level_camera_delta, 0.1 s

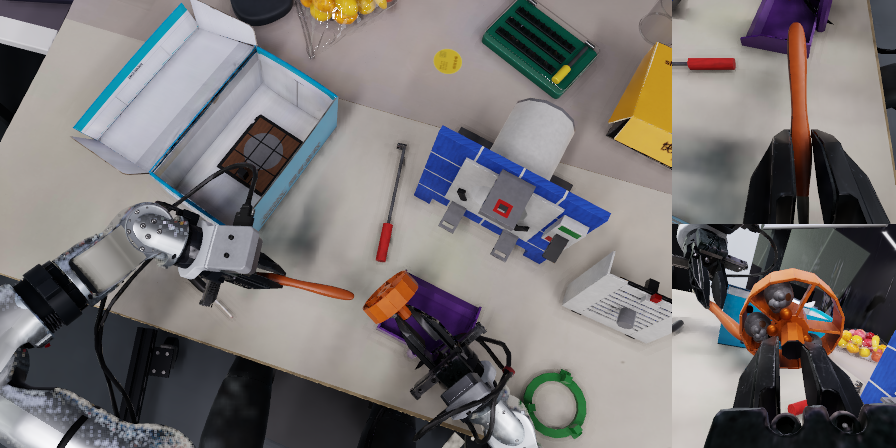R 85 696 87, -67 -24 70, 73 -33 59, 13. L -74 714 136, 77 61 -18, -23 0 -97, 12. Camera 807, 0 96 28, 100 0 0

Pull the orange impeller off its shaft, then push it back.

R511507500488486495487 L504491504501504503488
